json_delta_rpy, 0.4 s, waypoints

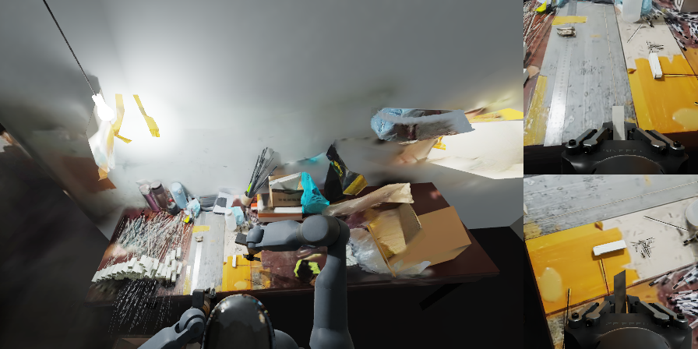R 513 6 99, 21 16 -96, 94 -32 15, 17. L 385 198 52, 67 -6 -74, -9 -100 0, 16. Camera -71 -49 1284, 70 -3 -71, -7 -100 -3

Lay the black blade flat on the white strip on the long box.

{"right": {"position": {"x": 114.2, "y": -106.1, "z": 33.1}, "rotation": {"roll": -2.6, "pitch": -9.0, "yaw": 8.4}, "grip": 0.00}, "left": {"position": {"x": 49.6, "y": -37.5, "z": 3.5}, "rotation": {"roll": 0.4, "pitch": 0.2, "yaw": 1.1}, "grip": 0.00}}
